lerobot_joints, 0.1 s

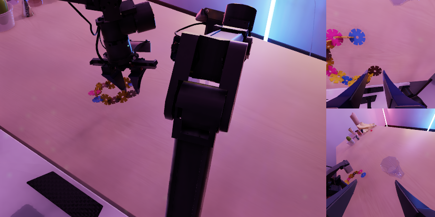R joints 19 99 77 -16 -36 -4, 413 -50 179, 36 77 -52, 71 -59 -38, 86. L joints -38 106 90 -64 7 -53, 285 40 109, 3 -20 -98, 23 -95 20, 31. Camera -268 -476 707, 60 45 -66, 60 -80 0
{"right_j1.pos": 19.3, "right_j2.pos": 99.3, "right_j3.pos": 76.7, "right_j4.pos": -16.5, "right_j5.pos": -36.4, "right_j6.pos": -3.6, "right_grip.pos": 98, "left_j1.pos": -38.1, "left_j2.pos": 106.1, "left_j3.pos": 90.3, "left_j4.pos": -64.1, "left_j5.pos": 6.5, "left_j6.pos": -53.2, "left_grip.pos": 36}

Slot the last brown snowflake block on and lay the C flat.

{"right_j1.pos": 17.6, "right_j2.pos": 104.6, "right_j3.pos": 82.2, "right_j4.pos": -20.6, "right_j5.pos": -39.1, "right_j6.pos": -17.0, "right_grip.pos": 100, "left_j1.pos": -40.1, "left_j2.pos": 110.0, "left_j3.pos": 92.3, "left_j4.pos": -69.9, "left_j5.pos": 0.3, "left_j6.pos": -51.5, "left_grip.pos": 1}
